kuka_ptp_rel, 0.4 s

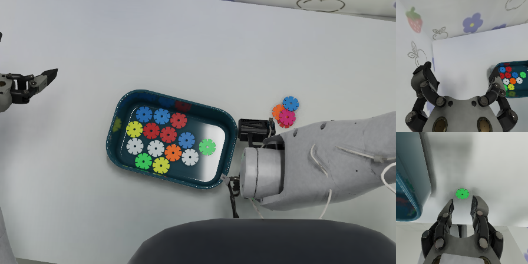R joints 23 -86 -59 -108 98 32 -6, 270 -83 34, -1 0 -100, 0 -100 0, 40. L joints 83 -84 -117 -118 61 -35 -69, 458 347 219, 79 -21 -57, -27 -96 -2, 121. Camera 187 30 1020, 19 1 -98, 5 -100 0

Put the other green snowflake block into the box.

R: PTP_REL {A1 -0.75, A2 -0.19, A3 -0.18, A4 0.58, A5 -0.20, A6 -0.17, A7 -0.17}
R: GRIP(40.1)
